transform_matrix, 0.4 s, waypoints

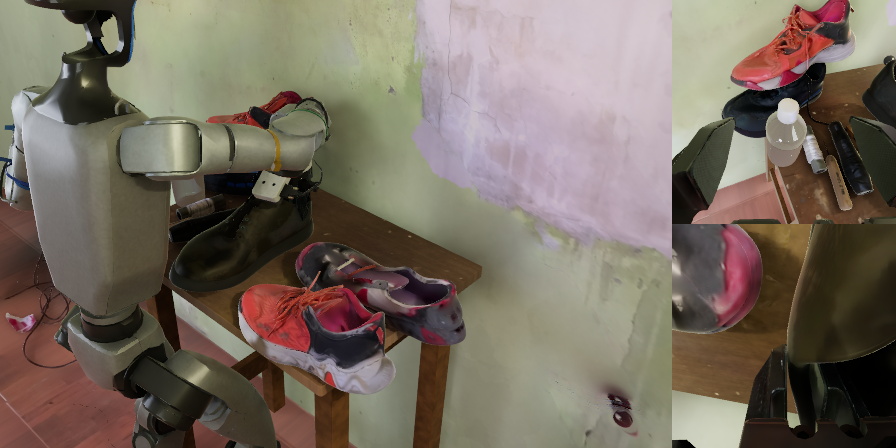R 304 -80 96, 2 -7 -100, -17 98 -7, 14. L 230 269 212, 87 -40 -29, -40 -91 7, 82. Camera -494 -844 785, 64 54 -54, 65 -76 0
right matrix: -0.985 -0.171 0.023 0.304 -0.172 0.983 -0.067 -0.080 -0.011 -0.070 -0.997 0.096; gripper: 0.014
left matrix: 0.290 -0.400 0.869 0.230 -0.051 -0.913 -0.404 0.269 0.956 0.073 -0.286 0.212; gripper: 0.082

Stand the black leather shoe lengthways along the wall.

right matrix: -0.954 0.299 0.014 0.331 0.298 0.953 -0.051 -0.122 -0.029 -0.044 -0.999 0.105; gripper: 0.000
left matrix: 0.290 -0.401 0.869 0.230 -0.051 -0.913 -0.404 0.269 0.956 0.072 -0.285 0.212
